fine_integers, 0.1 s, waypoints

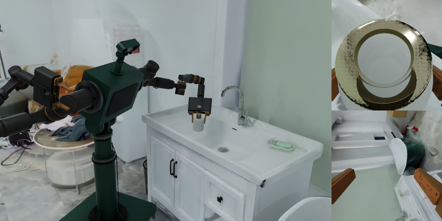R 261 -503 452, 96 0 -28, -28 2 -96, 72. L 471 334 101, 21 -67 -71, -95 -31 1, 65. Base. Camera 1110 -1344 819, -43 84 -34, 89 46 0
26138,-50318,45176,-13897,14282,-10511,7192,47111,33388,10070,20616,-14925,8462,6526,0,0,0

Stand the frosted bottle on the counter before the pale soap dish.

26130,-50334,45177,-13892,14293,-10484,7192,47038,33417,10075,20662,-14954,8409,5909,380,-335,-28
